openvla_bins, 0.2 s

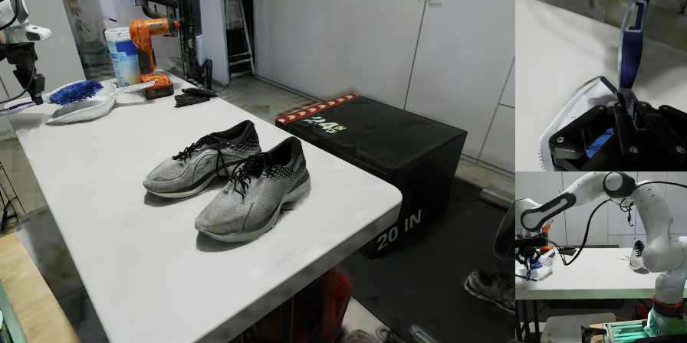R -663 -215 1059, 0 84 54, -81 -31 49, 11. Camera 449, -3 -84 -54

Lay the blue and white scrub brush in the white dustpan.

128 135 133 128 127 128 0
